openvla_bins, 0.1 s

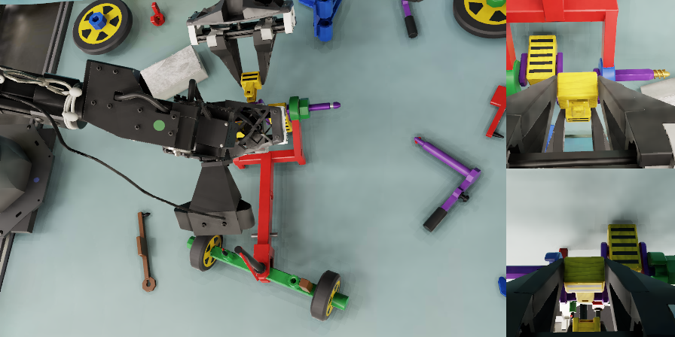R -3 -141 766, 18 83 52, 97 -5 -26, 27. L -17 -51 695, 25 -6 97, -96 8 26, 27. Camera 707, -27 -36 -89

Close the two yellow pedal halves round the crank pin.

128 128 128 127 128 128 58 128 128 128 128 128 128 58
